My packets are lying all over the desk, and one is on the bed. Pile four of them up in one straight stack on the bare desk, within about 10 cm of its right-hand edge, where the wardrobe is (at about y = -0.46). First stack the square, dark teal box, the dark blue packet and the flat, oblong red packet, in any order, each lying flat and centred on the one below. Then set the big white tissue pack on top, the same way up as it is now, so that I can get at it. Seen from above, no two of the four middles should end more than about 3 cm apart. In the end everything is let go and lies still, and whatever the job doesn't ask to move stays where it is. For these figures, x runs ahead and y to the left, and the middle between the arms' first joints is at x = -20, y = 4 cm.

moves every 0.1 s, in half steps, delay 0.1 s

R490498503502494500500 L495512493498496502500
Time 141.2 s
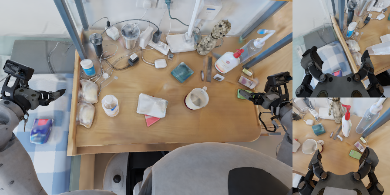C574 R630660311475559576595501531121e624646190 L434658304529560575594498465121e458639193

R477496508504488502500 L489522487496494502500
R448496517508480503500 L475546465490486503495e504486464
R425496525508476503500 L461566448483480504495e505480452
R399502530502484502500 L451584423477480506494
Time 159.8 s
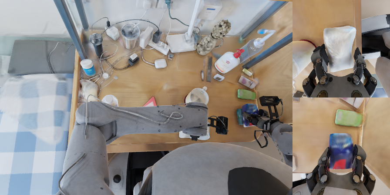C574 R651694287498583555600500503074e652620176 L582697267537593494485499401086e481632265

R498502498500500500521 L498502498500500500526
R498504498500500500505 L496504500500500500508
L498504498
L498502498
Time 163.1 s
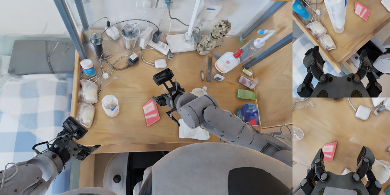C574 R539686303475585546587499549108e626648243 L468673261544571555578500437112e420552213

R449538451492512497500 L498500504
R467524465494508497500 L498498504
R486510482496504500500e473512473 L498498504
R495504491e484510476 L500498504
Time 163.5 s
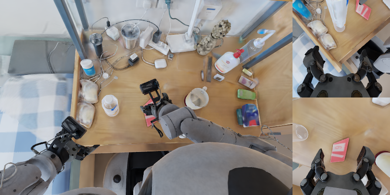C574 R531692296479587544590499544108e617651241 L468673261544571555578500437112e421551213

hold
hold
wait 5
R498508500500504500500
R496518500
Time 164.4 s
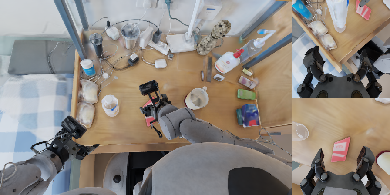C574 R531692296480588543591500542108e615652238 L468673261544571555578500437112e421551213

R494536499500508500500
R492550497500510500500e467514445
R493548493498508500500e464514438
R493544487496508502500
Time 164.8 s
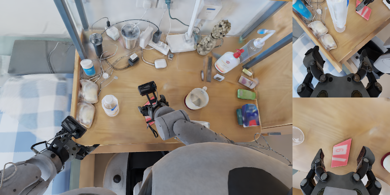C574 R530700296482588545593500537108e612653233 L468673261544571555578500437112e421551213

R497528494
R500516496
R500506500500500500460e488502481
R500502500500500500460e488502481
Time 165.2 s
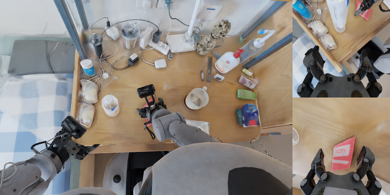C574 R530704296483587545593500536096e609654228 L468673261544571555578500437112e421551213

R498502498498500500460
R500500500500500500460
R500500502500500500472
R500500500500500500477
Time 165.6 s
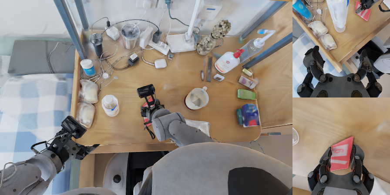C574 R529704295483588545594501535060e608654227 L468673261544571555578500437112e421551213

R500500500500500500478
R500500500500500500478
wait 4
R500500500500500500516
R500500500500500500516
R500500500500500500512
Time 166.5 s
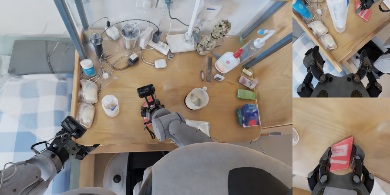C574 R530704295483588545593501535072e608654227 L468673261544571555578500437112e421551213

hold
hold
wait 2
R500504500
R500506500
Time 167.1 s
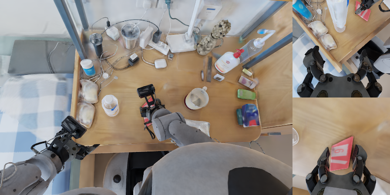C574 R529704295483588545593500535074e608654226 L468673261544571555578500437112e421551213

R500504500500500500463
R500502498500500500463e495500489
R500504498498500500475e495500491
R500504496498500500477
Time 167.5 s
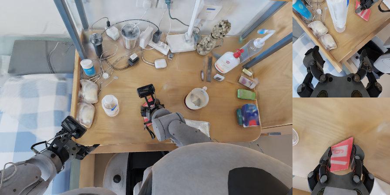C574 R529704296482587545594501535061e607654226 L468673261544571555578500437112e421551213

R500504498500500500477
R502502498500500500477
R502502498
R502504498
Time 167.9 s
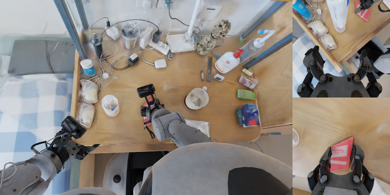C574 R529704296482587545594501535061e607654226 L468673261544571555578500437112e421551213

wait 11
R502494500
R502484502
R513456513502492500490
R520430524506484503490
R541406534512472505490e553496511
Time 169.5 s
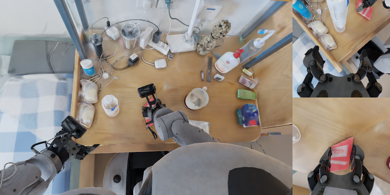C574 R531698296480588543591501541060e612654227 L468673261544571555578500437112e421551213

R557396536515460508490e577492512
R581400536513462507490
R599408538513464507490
R616424542512478503490
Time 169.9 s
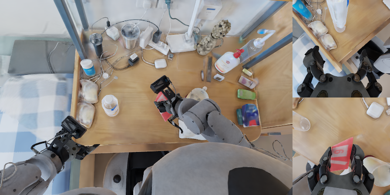C574 R544679300461583539574503567060e628651229 L468673261544571555578500437112e421551213

R629442539508492499490
R632462531502504498490
R636476528500514496490e596446481
R639492522499524494490e589442473
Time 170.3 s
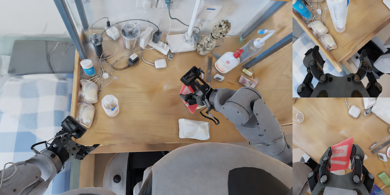C574 R570671306461583540574503567060e647643227 L468673261544571555578500437112e421551213

R643502516497532490490
R638512504495536491490
R635516499495538493490
R636520489493540493490e550444445
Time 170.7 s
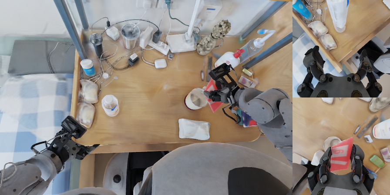C574 R598673308476586544589501546060e660632218 L468673261544571555578500437112e421551213

R634522483492540495490e542444442
R633522475495536493490
R632522467494536495490
R627520454498532498490
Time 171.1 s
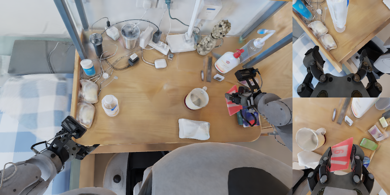C574 R625677304490589545598500520060e665624204 L468673261544571555578500437112e421551213

R626516448500528500490
R610514445500522500490
R597508449504518498490
R566506462504512500490
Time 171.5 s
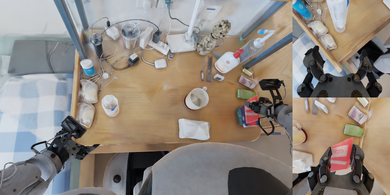C574 R647680294497588547600500506060e661620188 L468673261544571555578500437112e421551213

R543504474502508500490
R519500490
R506498497
R502496502
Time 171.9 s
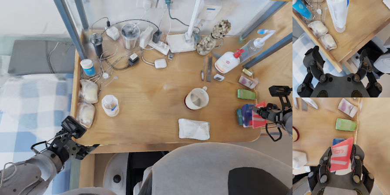C574 R652681291499588548600500502060e657619182 L468673261544571555578500437112e421551213

R502496502
R502496502
R500496502
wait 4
R500506502
R500512502
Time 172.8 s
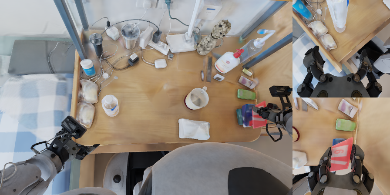C574 R653680291499587549600500502060e657619181 L468673261544571555578500437112e421551213

R498526500
R496534502
R496534502
R496528502
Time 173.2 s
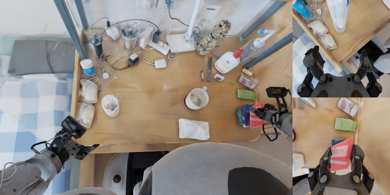C574 R652686291499587548600500502060e657620182 L468673261544571555578500437112e421551213

R498518500
R498510500
R500504502500500502526
R498502502500500502526
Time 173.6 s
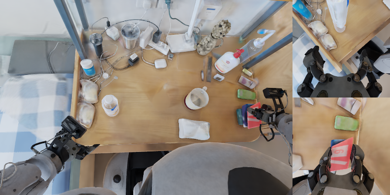C574 R652688291499588548600500502064e657620182 L468673261544571555578500437112e421551213

R500500500500500500520
R500500500500500500505
hold
hold
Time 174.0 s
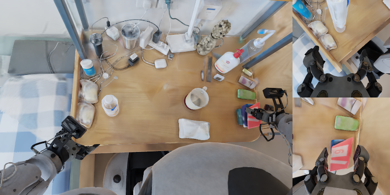C574 R652688291499588548600500502084e657620182 L468673261544571555578500437112e421551213

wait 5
R496490500
R492482497500498500500
R472472495502486500507
R453468491502474500507
R421474490500460500516
